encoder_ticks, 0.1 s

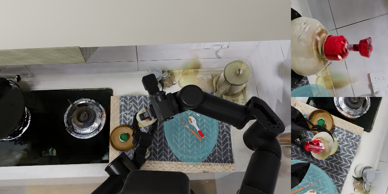R joints -72 -31 73 -105 -149 41 -84, 412 -5 319, 22 15 -96, 35 -93 -6, 65. L joints 0 19 -48 -94 7 4 36, 460 18 163, 96 -18 -21, -22 -95 -21, 62. Camera 52 13 1381, 38 1 -92, -3 -100 -2
1233,1694,2882,853,358,2512,1091,65,2044,2266,1507,978,2124,2096,2456,62

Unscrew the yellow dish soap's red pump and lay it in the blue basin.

1233,1694,2883,853,359,2511,1096,64,2037,2272,1500,977,2130,2089,2462,22
